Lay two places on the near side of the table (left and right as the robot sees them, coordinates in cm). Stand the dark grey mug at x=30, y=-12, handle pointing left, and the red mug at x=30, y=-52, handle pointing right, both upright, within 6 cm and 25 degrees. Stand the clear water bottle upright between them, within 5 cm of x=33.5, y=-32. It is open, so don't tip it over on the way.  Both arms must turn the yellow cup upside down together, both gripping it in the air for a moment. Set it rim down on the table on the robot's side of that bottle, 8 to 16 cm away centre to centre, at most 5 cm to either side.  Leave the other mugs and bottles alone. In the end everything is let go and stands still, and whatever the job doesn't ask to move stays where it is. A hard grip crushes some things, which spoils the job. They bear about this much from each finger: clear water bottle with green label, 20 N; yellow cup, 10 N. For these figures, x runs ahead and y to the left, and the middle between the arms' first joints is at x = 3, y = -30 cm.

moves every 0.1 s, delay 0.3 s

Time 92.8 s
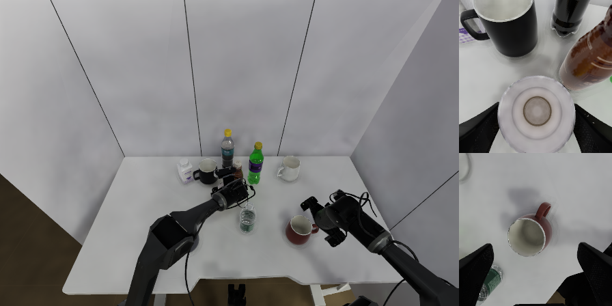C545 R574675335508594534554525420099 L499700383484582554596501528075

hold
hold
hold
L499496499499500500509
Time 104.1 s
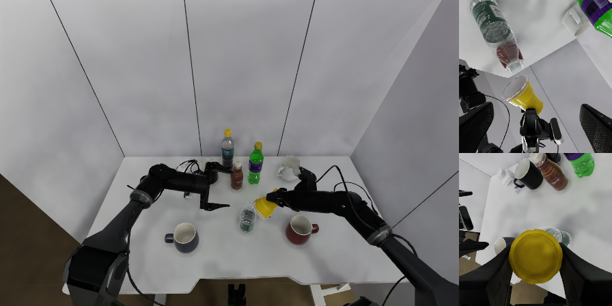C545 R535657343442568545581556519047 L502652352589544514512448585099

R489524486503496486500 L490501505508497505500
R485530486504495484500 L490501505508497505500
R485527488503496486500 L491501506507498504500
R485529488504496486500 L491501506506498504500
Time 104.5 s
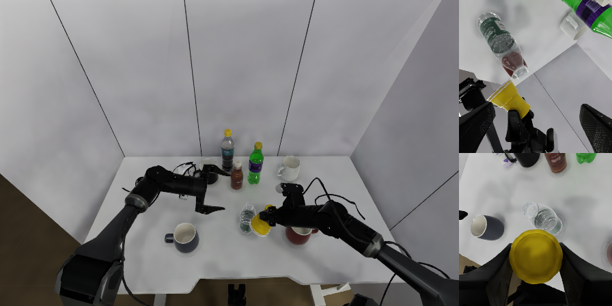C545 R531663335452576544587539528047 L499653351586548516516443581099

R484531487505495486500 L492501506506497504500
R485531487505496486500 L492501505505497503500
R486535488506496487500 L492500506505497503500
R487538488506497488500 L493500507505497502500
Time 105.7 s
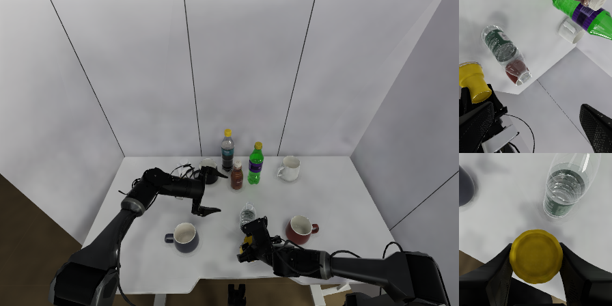C545 R519690324474582550590501544047 L497653350583552520521438576099

R499514499
R500513499
R500513499
R500513499
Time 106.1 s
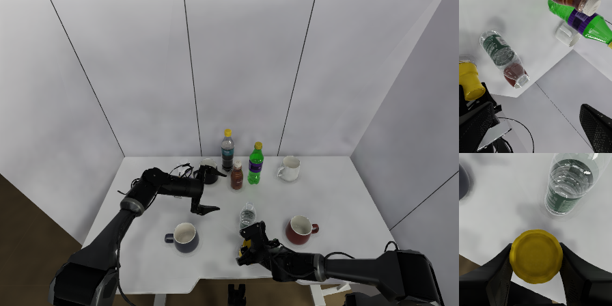C545 R518695324475582551590500544047 L496653351582553522520437575099

R501510499
R501508499
R501506499
R501505499
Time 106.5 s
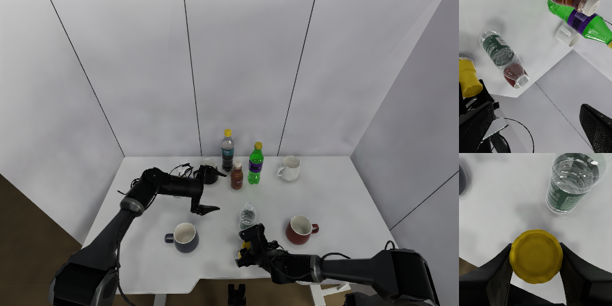C545 R518697323475582551590500544047 L496653351582553522520437575099

R501505499
R502504499
R501504499
R501502500
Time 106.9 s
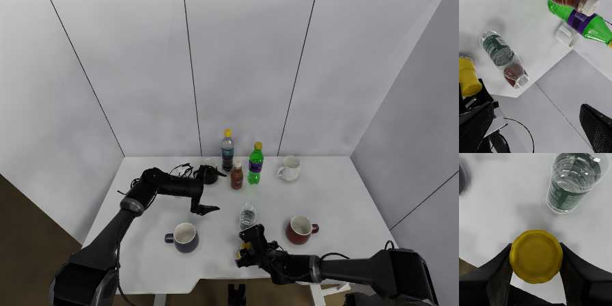C545 R518698323475582552590500544047 L496653351582553522520437575099

hold
hold
hold
R500500500500500499523
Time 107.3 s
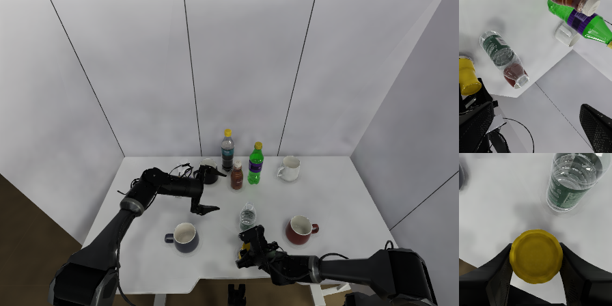C545 R518699323475582551590500544047 L496653351582553522520437575099

R500500500500500499523
R504488492500500499512
R508475485
R512464479
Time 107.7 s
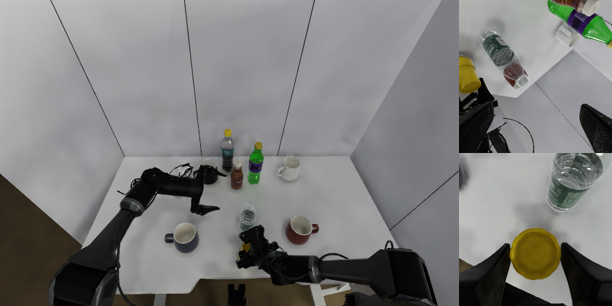C545 R518699323475582551590500544063 L496653351582553522520437575099

R514458477
R520460482500499502500
R527464487500498503500
R540464493501496505530
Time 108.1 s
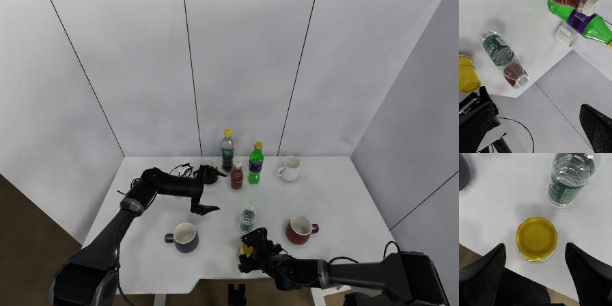C545 R520693318475582551589499545070 L496653351582553522520437575099

R553465495501495505530
R549472497502495504517
R537481496502496502500
R526488496501497501500
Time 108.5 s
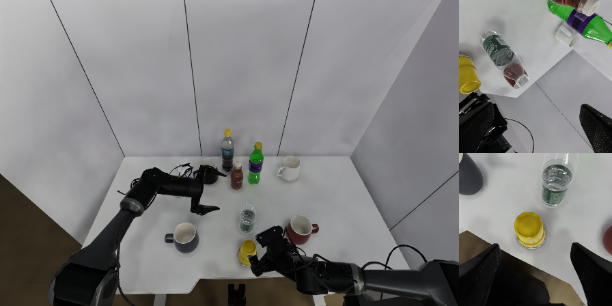C545 R529680315469580551587503548090 L496653351582553522520437575099

R519491497501498502500
R516493497
R514494498
R512495498
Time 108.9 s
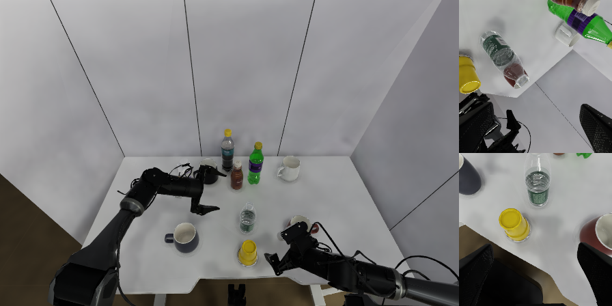C545 R540673315464577552585504552099 L496653351582553522520437575099

R511496498500499501500
R511495497
R511495497
R508496497
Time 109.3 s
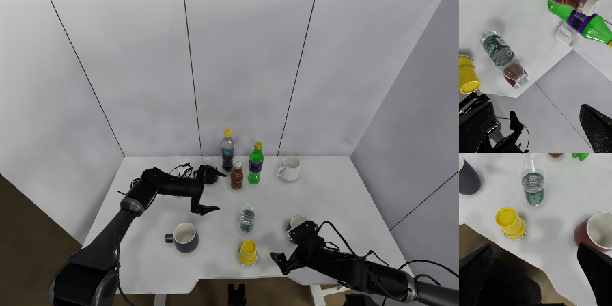C545 R544671315463576553585505553099 L496653351582553522520437575099

R505498498
R503499498
R502499498
R502499498
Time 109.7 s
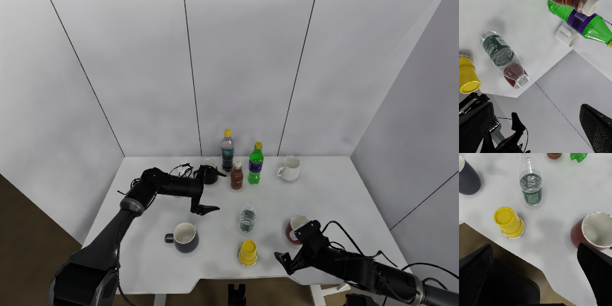C545 R547670314462576553584505554099 L496653351582553522520437575099

R502499498
R502499499
R502499499
hold
hold
